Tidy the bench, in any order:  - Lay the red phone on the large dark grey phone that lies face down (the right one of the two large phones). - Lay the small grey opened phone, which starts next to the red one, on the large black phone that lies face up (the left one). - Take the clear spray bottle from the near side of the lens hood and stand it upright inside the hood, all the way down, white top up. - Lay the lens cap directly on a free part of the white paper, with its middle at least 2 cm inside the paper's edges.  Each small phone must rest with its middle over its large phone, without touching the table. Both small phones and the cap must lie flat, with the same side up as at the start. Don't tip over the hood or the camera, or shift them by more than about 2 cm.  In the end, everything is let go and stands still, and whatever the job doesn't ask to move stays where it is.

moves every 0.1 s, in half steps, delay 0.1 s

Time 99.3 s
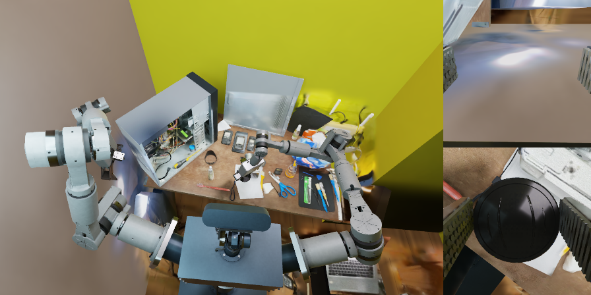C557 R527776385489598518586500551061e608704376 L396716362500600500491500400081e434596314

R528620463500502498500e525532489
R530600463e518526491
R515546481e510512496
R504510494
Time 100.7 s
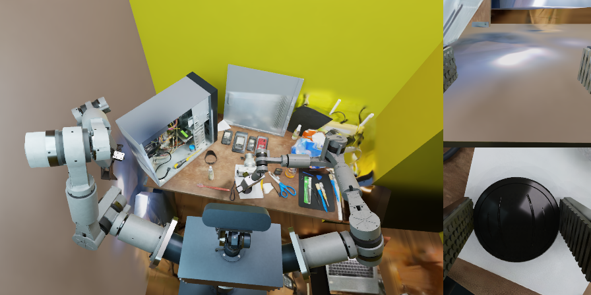C557 R531799380490598518587500549061e611711374 L396716362500600500491500400081e434596314

R500504500500500500516
R500502500500500500516
R500502500500500500513
R500500500500500500505
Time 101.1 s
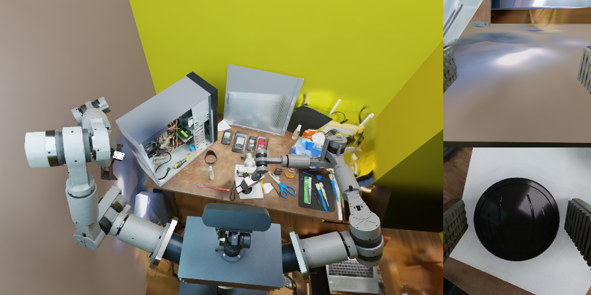C557 R531800380490598518587500549072e611711374 L396716362500600500491500400081e434596314

R500488500500500500507
R500476500500500500507
R502474500500500500507
R500472502
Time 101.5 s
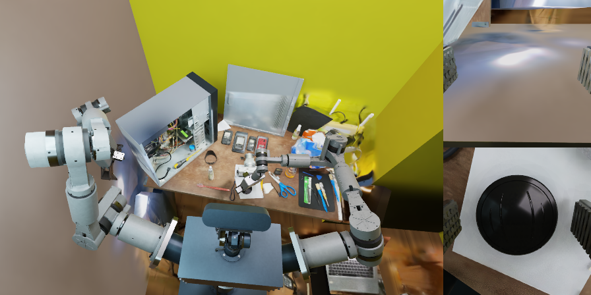C557 R532797379490598518587500550079e611710375 L396716362500600500491500400081e434596314

R500470500
R498474500
R498474502
R500472502
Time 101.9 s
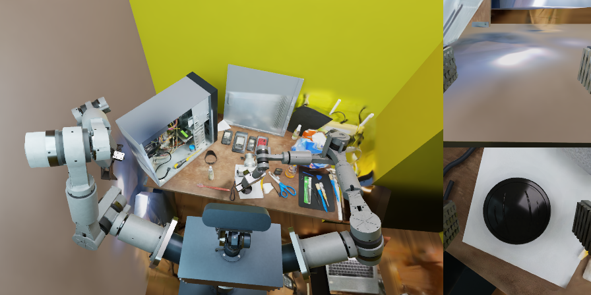C557 R531792379490598518587500550079e611706376 L396716362500600500491500400081e434596314

R500470502
R500472502
R500472502
R500474502
